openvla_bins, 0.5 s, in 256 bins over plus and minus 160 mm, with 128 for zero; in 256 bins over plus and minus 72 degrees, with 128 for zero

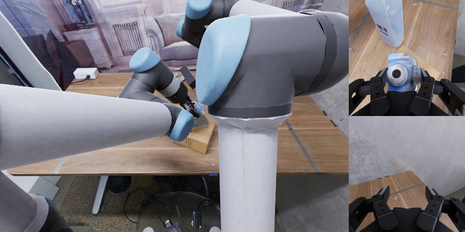R 278 -192 620, 85 53 -5, -45 66 -60, 69. L 77 -27 639, 56 43 71, 29 70 -65, 56. Camera 633, -2 -68 -73

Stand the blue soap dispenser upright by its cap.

128 128 128 128 128 128 208 130 137 137 128 128 129 49
